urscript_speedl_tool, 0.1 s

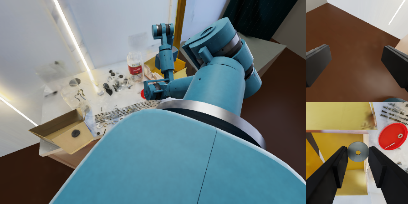R 77 673 743, -4 100 9, -80 3 -59, 29. L -664 797 -205, -67 67 32, 45 3 89, 72. Base. Head -63 54. Camera 841, 0 81 58, 100 0 0

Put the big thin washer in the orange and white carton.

speedl(in_tool([-0.190, -0.222, 0.111, 0.04, -0.13, -0.40]), a=5) # right
rq_move(170) # right
speedl(in_tool([0.000, 0.000, 0.000, 0.00, 0.00, 0.00]), a=5) # left
rq_move(0) # left
set_base([0.000, 0.000, 0.00])
set_head([0.00, 0.00])
